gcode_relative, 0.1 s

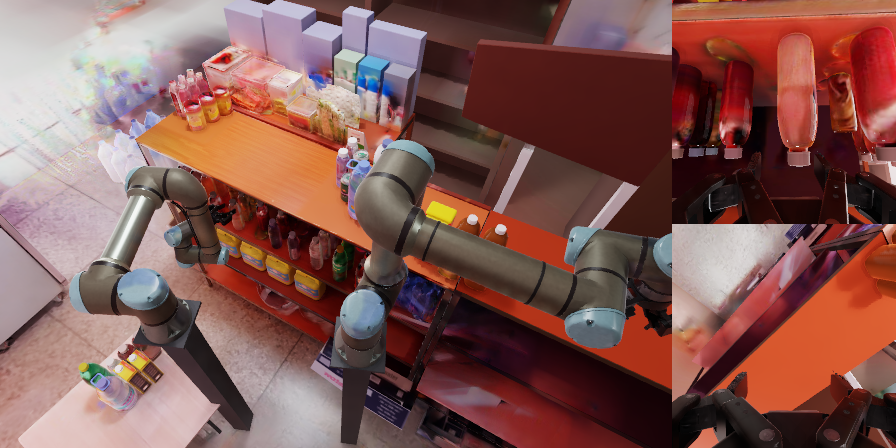R 3 -901 754, 23 -36 -91, 93 37 9, 88. L 648 342 187, 85 -43 -31, 46 89 0, 60. Camera -480 -291 1541, 63 8 -77, 12 -99 0

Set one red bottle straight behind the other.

T2 G91 G1 X7.4 Y34.7 Z0.2 A0.0 B-0.1 C1.1 S59.6
